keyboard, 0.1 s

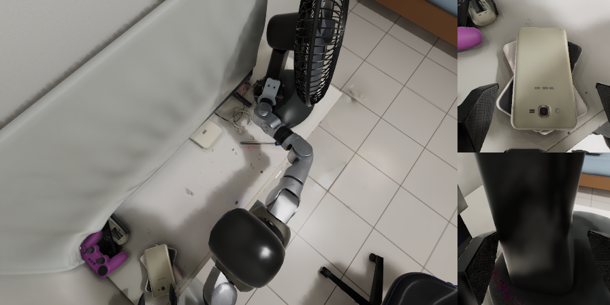R 171 773 507, 33 24 91, 94 0 -34, 72. L -215 777 -207, -23 61 76, 95 -1 30, 82. Camera 884, 0 96 28, 100 0 0

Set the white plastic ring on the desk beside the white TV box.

R> x27
